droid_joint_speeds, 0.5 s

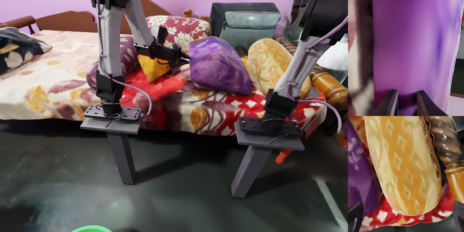R joints -25 70 87 -76 -5 -10, 249 -381 737, 50 -14 -86, -24 -97 1, 88. L joints -22 105 38 42 40 -70, 348 21 534, 40 -86 -33, 9 -32 94, 17. Camera -480 4 875, 76 8 -65, 12 -99 2

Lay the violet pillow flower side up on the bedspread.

[0.00, 0.00, 0.00, 0.00, 0.00, 0.00, 0.00, -0.01, 0.00, -0.01, 0.01, -0.01, -0.01, 1.00]
